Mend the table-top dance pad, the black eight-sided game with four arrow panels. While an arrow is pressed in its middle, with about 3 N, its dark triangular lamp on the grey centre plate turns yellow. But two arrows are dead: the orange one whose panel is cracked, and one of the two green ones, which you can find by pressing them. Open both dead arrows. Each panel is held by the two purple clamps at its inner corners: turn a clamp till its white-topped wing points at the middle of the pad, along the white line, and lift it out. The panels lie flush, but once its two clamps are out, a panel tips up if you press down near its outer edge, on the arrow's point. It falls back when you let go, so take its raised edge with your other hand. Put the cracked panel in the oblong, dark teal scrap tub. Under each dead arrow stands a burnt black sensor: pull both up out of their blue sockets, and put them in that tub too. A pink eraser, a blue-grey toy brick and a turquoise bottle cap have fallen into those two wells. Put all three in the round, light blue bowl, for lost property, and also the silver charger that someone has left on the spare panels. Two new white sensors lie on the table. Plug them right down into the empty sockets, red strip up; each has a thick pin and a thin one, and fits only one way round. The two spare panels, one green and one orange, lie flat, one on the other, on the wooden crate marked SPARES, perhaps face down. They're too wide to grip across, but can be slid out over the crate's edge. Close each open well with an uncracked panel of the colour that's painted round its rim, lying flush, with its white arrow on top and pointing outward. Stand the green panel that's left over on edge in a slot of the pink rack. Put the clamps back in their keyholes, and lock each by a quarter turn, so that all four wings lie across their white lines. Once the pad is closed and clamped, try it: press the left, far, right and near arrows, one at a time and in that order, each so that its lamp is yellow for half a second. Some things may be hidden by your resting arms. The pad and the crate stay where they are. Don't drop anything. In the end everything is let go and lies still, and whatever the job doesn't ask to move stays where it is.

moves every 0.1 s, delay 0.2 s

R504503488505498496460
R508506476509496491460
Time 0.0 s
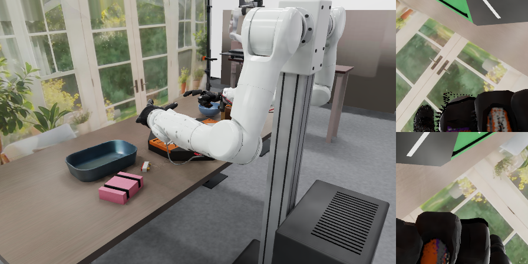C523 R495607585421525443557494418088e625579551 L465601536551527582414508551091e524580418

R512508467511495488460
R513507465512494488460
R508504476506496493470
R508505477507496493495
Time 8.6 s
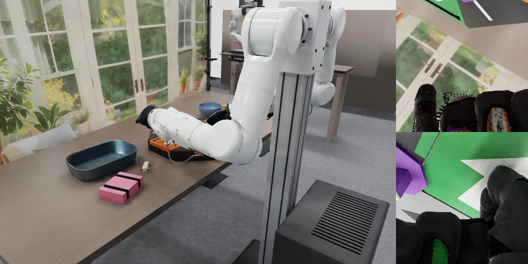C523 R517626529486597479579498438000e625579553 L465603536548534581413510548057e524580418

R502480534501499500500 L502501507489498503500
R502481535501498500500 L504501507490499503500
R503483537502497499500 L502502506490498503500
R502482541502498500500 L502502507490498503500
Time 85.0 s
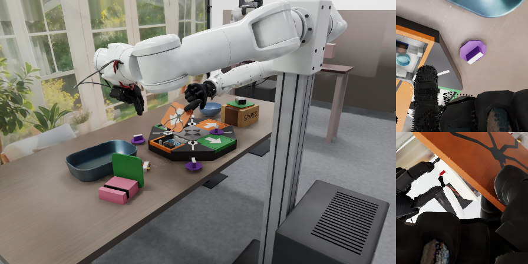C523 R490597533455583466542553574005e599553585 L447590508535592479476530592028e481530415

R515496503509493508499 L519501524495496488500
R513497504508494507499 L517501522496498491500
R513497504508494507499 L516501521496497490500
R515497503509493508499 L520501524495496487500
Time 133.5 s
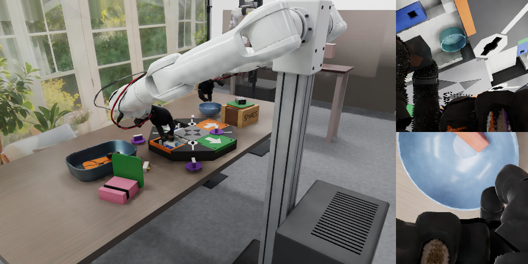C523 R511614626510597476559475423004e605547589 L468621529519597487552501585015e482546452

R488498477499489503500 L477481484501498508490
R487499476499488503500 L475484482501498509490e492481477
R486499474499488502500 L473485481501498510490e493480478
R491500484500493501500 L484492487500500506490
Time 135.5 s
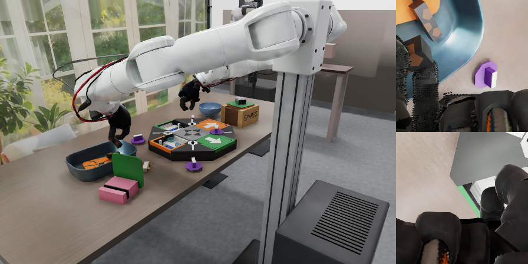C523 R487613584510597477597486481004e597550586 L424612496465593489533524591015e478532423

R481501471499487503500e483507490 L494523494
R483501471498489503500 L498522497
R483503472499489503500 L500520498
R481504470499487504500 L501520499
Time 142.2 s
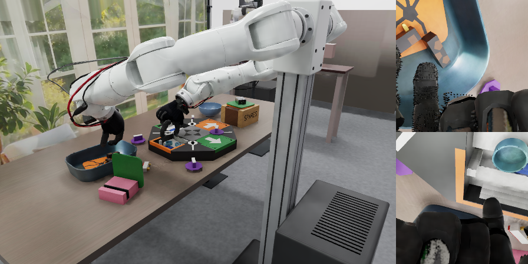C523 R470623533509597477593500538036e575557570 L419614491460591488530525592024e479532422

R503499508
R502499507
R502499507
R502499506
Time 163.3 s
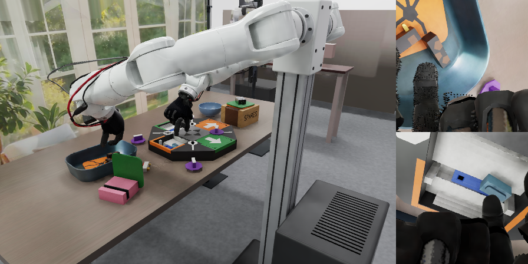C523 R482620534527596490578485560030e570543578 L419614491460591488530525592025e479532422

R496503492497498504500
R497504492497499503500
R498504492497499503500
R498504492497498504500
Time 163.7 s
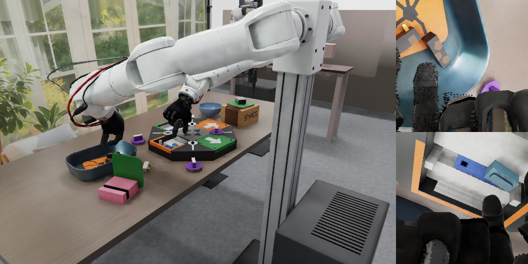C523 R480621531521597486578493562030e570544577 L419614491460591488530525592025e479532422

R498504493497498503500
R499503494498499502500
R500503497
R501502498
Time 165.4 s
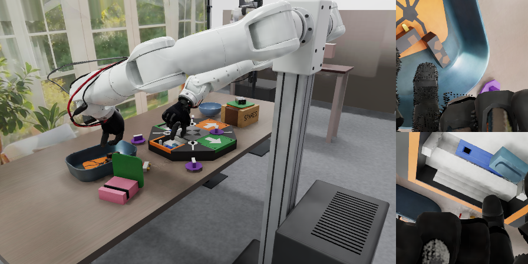C523 R478624527515597482578500563030e570547574 L419614491460591488530525592025e479532422

R499510499
R500510500
R500507500
R500506500
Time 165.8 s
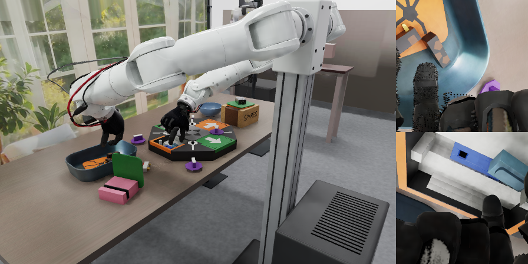C523 R477628526515597481579500562030e568549571 L419614491460591488530525592025e479532422

R500507500
R500508500
R500507500
R500504500
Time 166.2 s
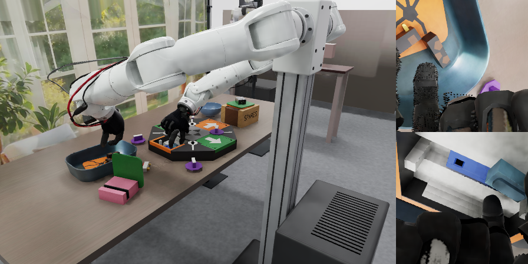C523 R477631526515597481579500562030e568550570 L419614491460591488530525592025e479532422

hold
hold
hold
R500500500500500500471
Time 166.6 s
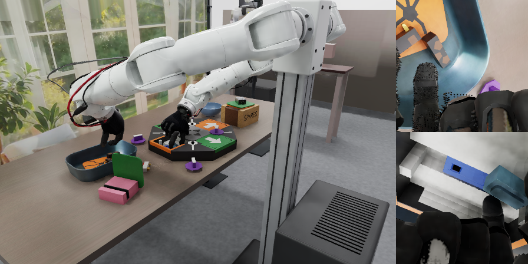C523 R477632526515597481579500562030e567551569 L419614491460591488530525592025e479532422

R500500500500500500471
R500500500500500500491
R500500500500500500491
R500500500500500500491
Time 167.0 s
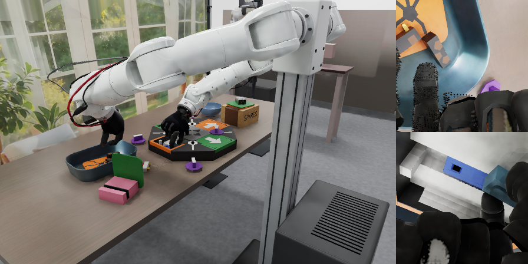C523 R477632526515597481579500562013e567550570 L419614491460591488530525592025e479532422

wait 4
R500490500
R500479500
R501467509501501501491
R504463518502501502491
R508475529503502503491
R511489535504502503491
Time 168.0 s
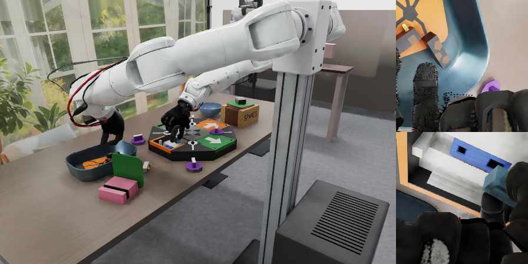C523 R478624526515597482579499561013e570548574 L419614491460591488530525592025e479532422

R514496538505503502491
R509497526503502502491
R509497526503502502491
R512497530504502502491
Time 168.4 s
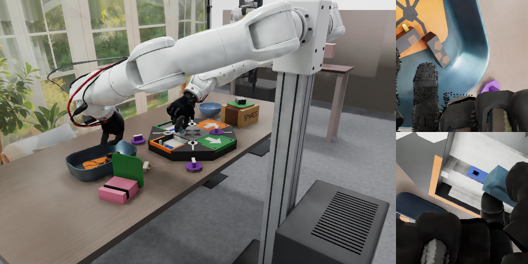C523 R482619538511598486581499559013e578544582 L419614491460591488530525592025e479532422

R514497537504503502491
R509497526503502502491
R509497526503502502491
R511496530504502502491
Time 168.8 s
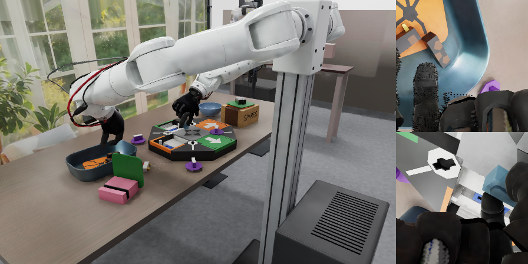C523 R486619550508599491582499557013e584542586 L419614491460591488530525592025e479532422

R514497538505503502491
R509497525503502502491e516499505
R509498525503502502491e516500505
R512498528503502502491
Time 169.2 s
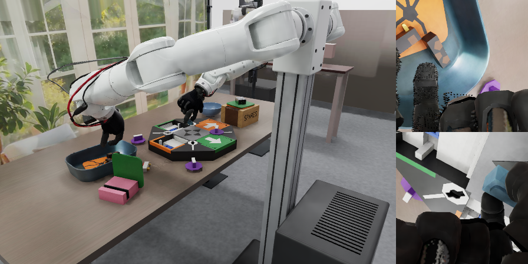C523 R490618561505600496584498555013e590539590 L419614491460591488530525592025e479532422

R515498536504503502491
R510497525503502502491
R509497525503502502491
R511497530503502502491
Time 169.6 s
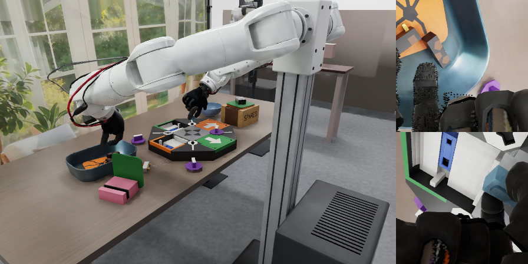C523 R495618572502600501585498553013e596538592 L419614491460591488530525592025e479532422

R514497538504503502491
R510497528504503501491
R510497527504503501491
R511497530504502503491
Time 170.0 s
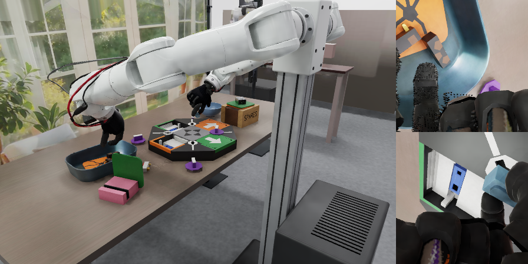C523 R499617583499600505586498551013e601537593 L419614491460591488530525592025e479532422

R514497537504503503491
R510498527503503501491
R510497527503503501491
R511497531504502502491
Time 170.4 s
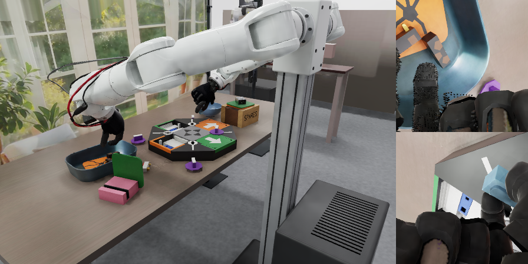C523 R503616594496599510588498548013e605535594 L419614491460591488530525592025e479532422

R515497539505503503491
R510497527503503502491
R510498527503503501491
R511497531504502502491
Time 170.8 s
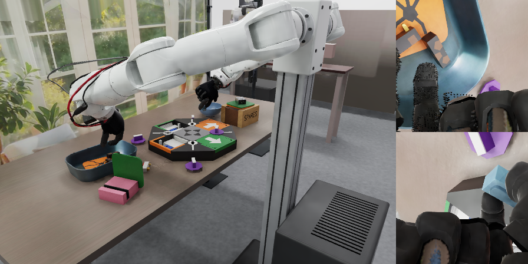C523 R507616605494599515589499546013e609534595 L419614491460591488530525592025e479532422

R515497538505503502491
R511497526503503502491
R510497526503503502491
R512497531504502502491
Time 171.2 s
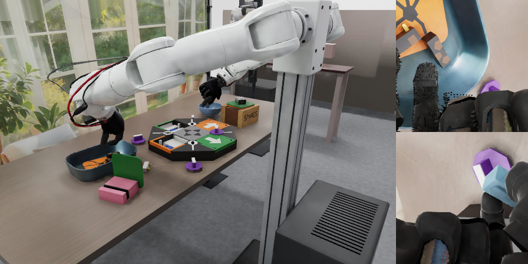C523 R511615616492598520590499543013e611533595 L419614491460591488530525592025e479532422

R516498538505503502491
R510498526503503501491e504504499
R510500526503503501491
R512502530503503503491
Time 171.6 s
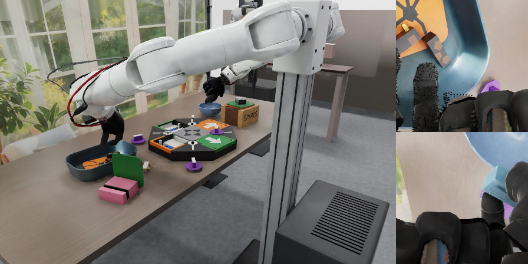C523 R515615627489596525591499541013e612533595 L419614491460591488530525592025e479532422

R514503534504503502491
R508502520503502501491
R503510509
R502518505
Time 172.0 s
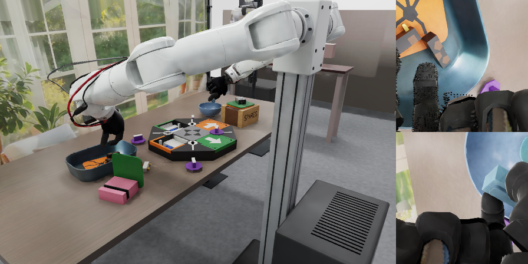C523 R520615639487594530593500538013e611535595 L419614491460591488530525592025e479532422

R503520505
R502514504
R500511502
R500510500
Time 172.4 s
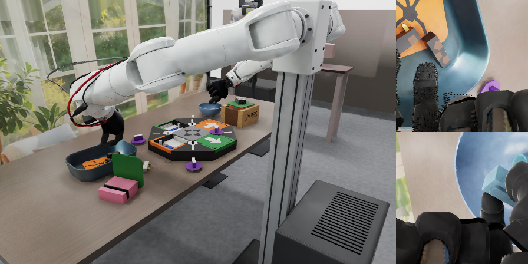C523 R521621641487594531593500538013e608537594 L419614491460591488530525592025e479532422

R500509499
R500508499
R500508500
R500508500
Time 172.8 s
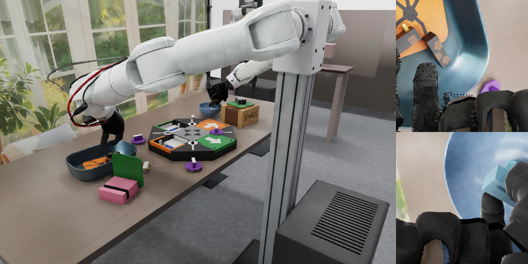C523 R521624642487594531593500538013e605540593 L419614491460591488530525592025e479532422

R500507500
R500504500
hold
hold
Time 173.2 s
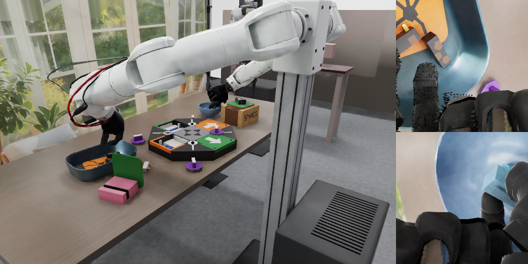C523 R521627642487594531593500538013e603541592 L419614491460591488530525592025e479532422

hold
hold
R499500500501500501515 L510492498502498502538
R499500500501500500515 L520483496504495504538
R501500499500500500509 L529481494507494504517
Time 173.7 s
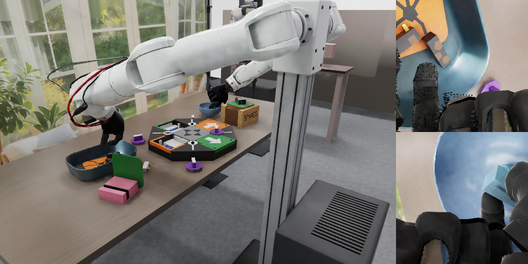C523 R521627642487594531593500538013e603542592 L419613491460591488529525592035e480532420

L534483495508495505500
L535485493507495505500
R500491501 L536498494507494505500
R500482500 L535511493508494505500
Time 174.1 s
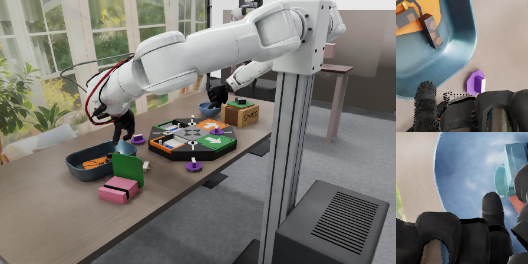C523 R521627641487594532593500538022e604541592 L429606489454588492519518597061e486528403

R500476502 L538519492507494504500
R500475503 L532526492505495503500
R500478503 L527528494504497501500
R499481503 L520526494502497501500
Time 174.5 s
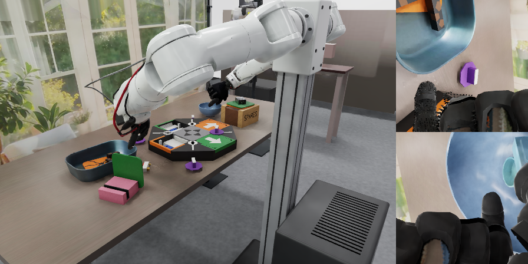C523 R521622641487594531593500538022e608538593 L442609487446584498508508599062e493526393

R499484502 L516521495502497501500
R499488502 L512515498
R500493502 L510512498501499500500
R500497502 L507510498501499501500
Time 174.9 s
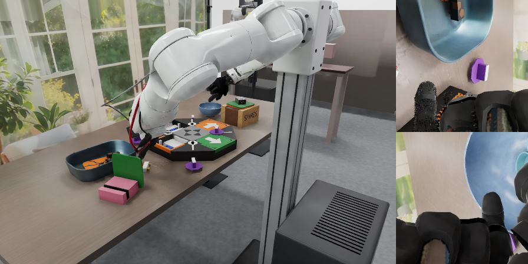C523 R521616641487594531593500538022e611535595 L449618485445583499503503600062e494527392

R500498502 L508511498501499501500
R500498501 L507509499
R500498501 L507508499501499500500
R500498502 L505507499
